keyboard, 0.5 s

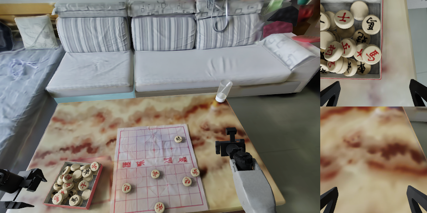R 350 723 438, 10 59 80, 99 -15 -1, 89. L -484 697 188, 34 94 -2, -6 0 -100, 89. Base. Head 0 47. Camera 846, 0 72 69, 100 -1 0

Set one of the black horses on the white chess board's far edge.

B 25 -3 -0.7
